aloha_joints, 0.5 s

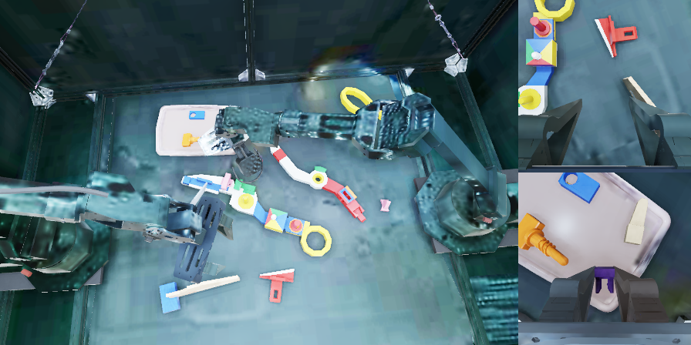R joints -20 48 -32 -16 60 -130, 247 85 22, 30 15 -94, 46 -89 1, 21. L joints -5 -5 30 -7 44 -161, -62 91 130, -13 -34 -93, -93 36 0, 54. Camera -168 27 795, 37 -3 -93, -9 -100 -1
[-0.095, -0.080, 0.531, -0.130, 0.760, -2.816, 0.98, -0.342, 0.834, -0.564, -0.276, 1.054, -2.272, 0.38]

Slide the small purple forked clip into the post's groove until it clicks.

[-0.095, -0.080, 0.531, -0.130, 0.760, -2.816, 1.00, -0.344, 0.802, -0.546, -0.282, 1.052, -2.267, 0.18]
